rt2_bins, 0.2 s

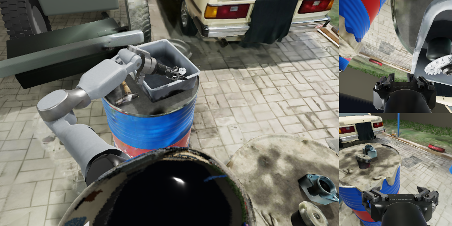R 297 -474 168, 77 30 -57, 36 -93 -1, 102. L 511 619 168, 81 -24 -54, 12 96 -25, 35. Camera -20 -39 866, 37 54 -75, 83 -56 0

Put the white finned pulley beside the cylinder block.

0 128 128 128 128 128 128 0 128 175 128 125 124 132 164
